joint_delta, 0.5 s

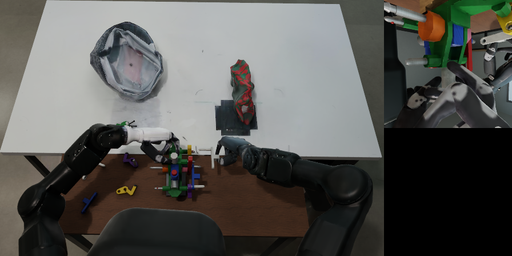R joints -86 -44 103 -3 56 30 -13, 485 -102 99, -15 81 -57, 99 13 -7, 13, tips -74 93 150, -80 131 159, -83 101 130, -110 121 131, -96 103 84. L joints -58 33 -39 12 -10 8 -48, 445 28 170, -63 -73 -28, 75 -66 1, 20, tips 65 100 154, 69 143 159, 74 111 130, 101 133 132, 88 112 84. Camera 28 -40 1102, 49 2 -87, 5 -100 1

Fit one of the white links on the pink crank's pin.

R452527562500566472458487t500500500i500500500r500500500 L500500500500500500500480t500500500i500499500m500500500
